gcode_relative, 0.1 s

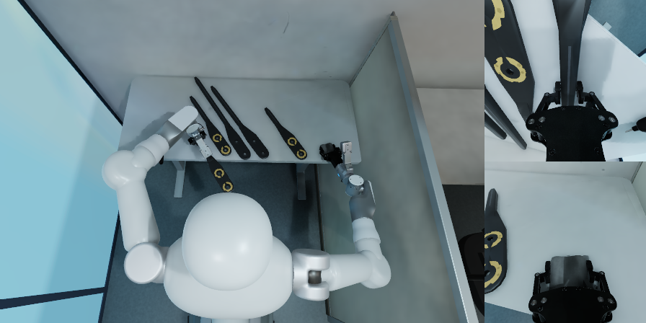R 572 -437 14, 88 23 -42, 25 -97 -1, 58. L 573 197 17, 13 -4 -99, -57 82 -11, 24. Camera -4 -19 1202, 38 0 -93, 5 -100 2

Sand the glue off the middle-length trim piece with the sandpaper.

T1 G91 G1 X-0.6 Y0.4 Z7.2 A0.1 B0.2 C0.0 S40.0
T2 G91 G1 X0.0 Y0.0 Z0.0 A0.0 B0.0 C0.0 S10.6
